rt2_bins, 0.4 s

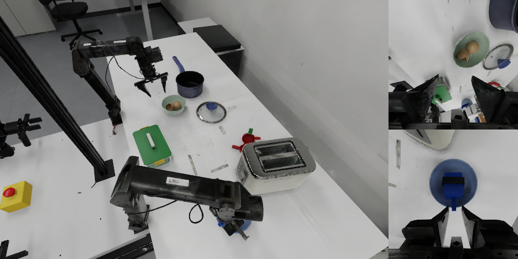R 286 -446 101, 13 2 -99, 24 -97 2, 27. L 244 209 150, 14 -32 -94, 98 -12 18, 75. Camera 123 -568 798, 24 58 -78, 92 -39 0

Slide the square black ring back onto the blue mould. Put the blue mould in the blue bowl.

0 128 128 139 128 128 128 175 128 128 128 128 128 128 35
